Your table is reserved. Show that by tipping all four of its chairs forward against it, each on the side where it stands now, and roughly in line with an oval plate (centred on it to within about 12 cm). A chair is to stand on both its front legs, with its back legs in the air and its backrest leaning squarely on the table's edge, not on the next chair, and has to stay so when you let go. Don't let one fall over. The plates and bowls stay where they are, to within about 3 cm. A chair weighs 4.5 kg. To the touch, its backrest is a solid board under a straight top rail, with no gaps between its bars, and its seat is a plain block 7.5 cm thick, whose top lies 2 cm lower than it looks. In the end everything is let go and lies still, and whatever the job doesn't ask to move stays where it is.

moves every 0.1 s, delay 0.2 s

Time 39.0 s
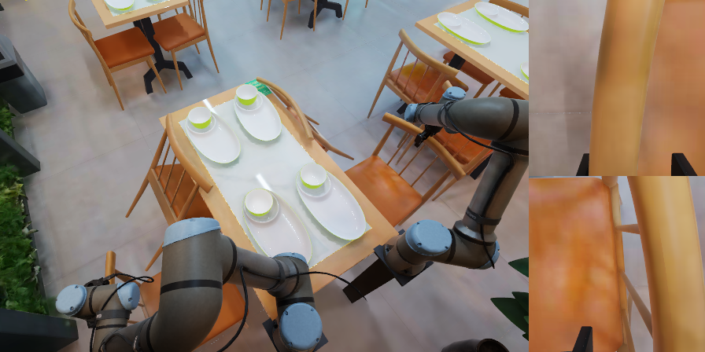C558 R694787474500600500586500551056 L370787283501600500586499551057

R501499501500499500460 L501498500500500501460
R503498502500498500460 L503497501500501501460
R501496501500498500460 L504496502500500501460
R499496499501499500460 L505494503500500501460
R494493496501499499460 L508491506499500502460
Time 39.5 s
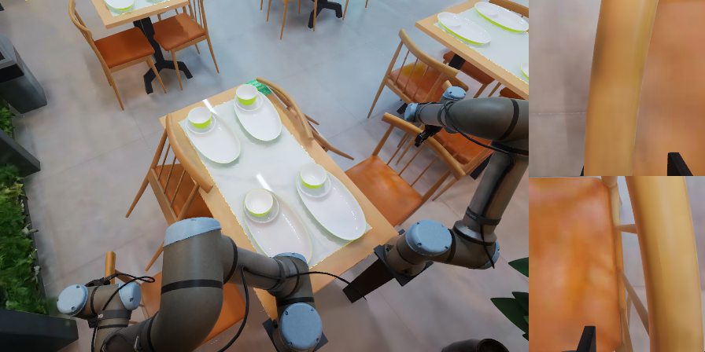C558 R694786474500600499585500552051 L371787283501600500586499551052

R489490494502500498460 L510489508499501502460
R484488491502500497490 L515487511498501503490
R481486489503500496490 L517486512498500504490
R479486488503500496490 L520485514498500504490
R478486488503500496490 L520485514498500504490
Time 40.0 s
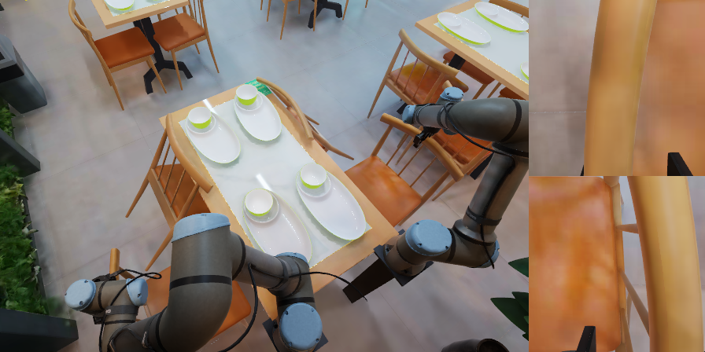C558 R688783471503600501585497553051 L377783286498600498586503550052

R479487488503500497490 L521485514498500504490
R478487488503500497490 L521486514498500505490
R478487488503500496490 L520486514498500505490
R478487488503500496490 L520486514498500504490
R478488488503500496490 L521487514497500504490
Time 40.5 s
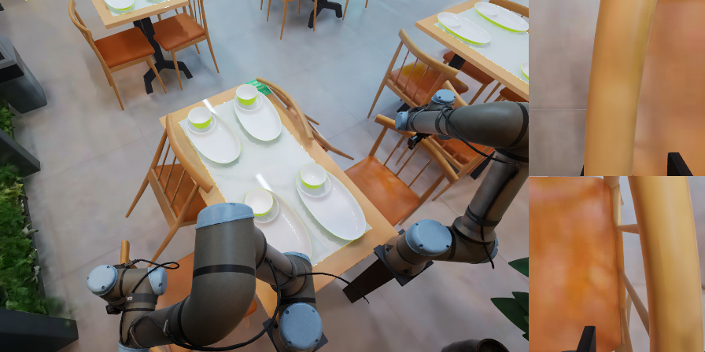C558 R678778464508600505585490552051 L387778292492600495586509550052

R477488488503500497490 L521487515498500504490
R476488487503500496490 L522487515498500505490
R476488487503500496490 L523488515498500504490
R475489486503500496490 L523488516498500505490
R476489486503500496490 L523488515497500505490
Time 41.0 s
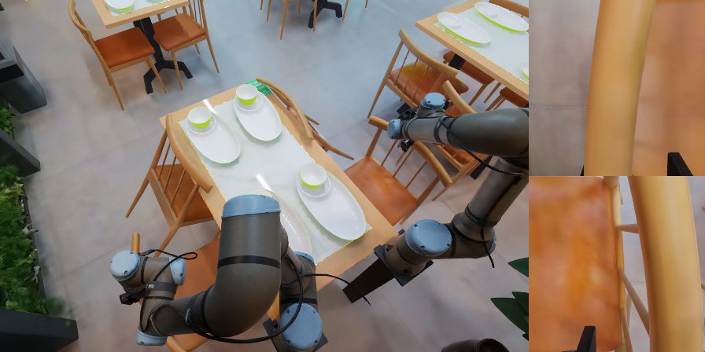C558 R667773458514599508584483552051 L397774298487599492585515550052

R474490486503500496490 L524488516498500505490
R474490485503500496490 L525489516498500505490
R473490485503500496490 L525489517498500505490
R472491484503500496490 L526489517497500505490
R472491484503500496490 L527490517497500505490
